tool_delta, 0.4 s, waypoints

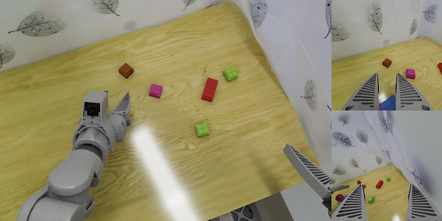R 299 611 154, -29 39 87, 93 32 16, 119. L -129 745 325, 9 62 78, 100 -2 -10, 48. Camera 831, 0 93 36, 100 0 0

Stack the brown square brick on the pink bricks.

R500500500500500500499 L537493575460500534501
